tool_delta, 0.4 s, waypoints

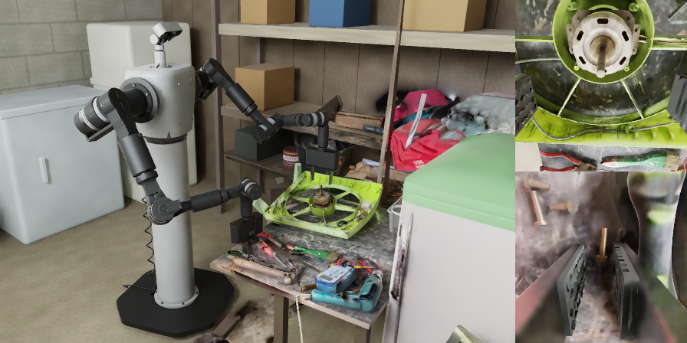R -40 923 1611, 1 100 0, -69 1 -72, 17. L 285 746 1935, 1 100 1, 84 0 -54, 80. Camera 936, 0 34 94, 100 0 0

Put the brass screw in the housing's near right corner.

R500500495500500500483 L500500500
